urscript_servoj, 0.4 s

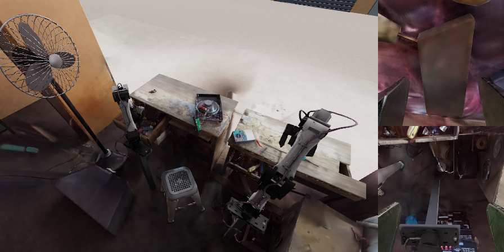R joints -12 85 111 -88 -6 -10, 275 -445 311, 48 1 -88, 0 -100 -2, 87. L joints 52 117 45 2 16 39, 222 647 -99, 42 10 -90, 19 -98 -2, 71. Camera -389 -285 982, 57 37 -74, 54 -84 0
servoj([-0.2015, 1.4916, 1.9406, -1.5284, -0.1100, -0.1745]) # right
rq_move(0) # right
servoj([0.9158, 2.0446, 0.7854, 0.0428, 0.2798, 0.6784]) # left
rq_move(46) # left

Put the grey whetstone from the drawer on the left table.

servoj([0.9150, 2.1064, 0.8170, 0.0416, 0.2782, 0.6785]) # left
rq_move(45) # left
